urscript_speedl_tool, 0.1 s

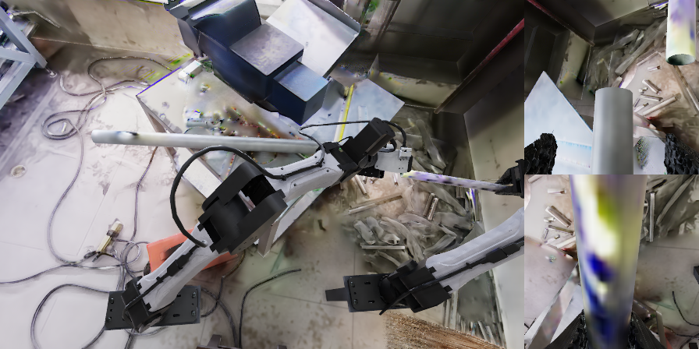R 693 679 286, -9 99 13, -16 12 -98, 25. L 344 622 362, 73 54 41, -1 61 -79, 68. Camera 699, 3 90 42, 100 -3 0

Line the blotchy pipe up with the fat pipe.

speedl(in_tool([0.004, 0.006, 0.000, 0.00, 0.00, 0.00]), a=5) # right
rq_move(255) # right
speedl(in_tool([-0.001, 0.004, -0.003, 0.00, 0.00, 0.00]), a=5) # left
rq_move(70) # left
